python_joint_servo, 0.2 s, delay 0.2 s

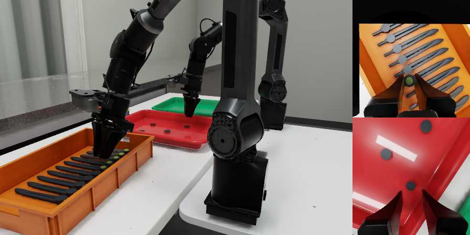R joints 36 94 -53 0 45 12, 248 -117 58, 13 7 -99, 45 -89 0, 31. L joints -16 96 -48 31 47 -106, 292 286 59, 15 33 -93, 92 -40 1, 20. Camera -89 745 293, 39 -88 -27, -91 -41 0
right.servo_j([0.634, 1.636, -0.919, -0.004, 0.790, 0.202])
right.gripper.move(0.031)
left.servo_j([-0.271, 1.672, -0.844, 0.538, 0.819, -1.845])
left.gripper.move(0.020)

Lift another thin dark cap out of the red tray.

right.servo_j([0.640, 1.691, -0.878, -0.004, 0.696, 0.210])
left.servo_j([-0.222, 1.716, -0.818, 0.580, 0.743, -1.862])
left.gripper.move(0.015)
